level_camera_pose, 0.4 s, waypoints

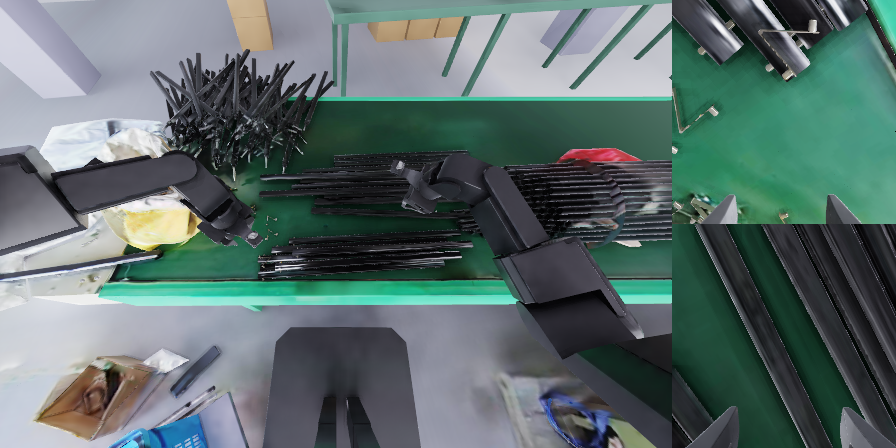R 202 474 355, -21 92 34, 47 -22 86, 45. L -242 485 246, -1 100 1, -58 0 -82, 39. Base. Camera 586, 0 87 50, 100 0 0
R550618339479592534547478586045 L439621311499600501442500418039 B500500500

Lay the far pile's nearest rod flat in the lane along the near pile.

R546620340485597517525487596046 L440621311499600501442501419040
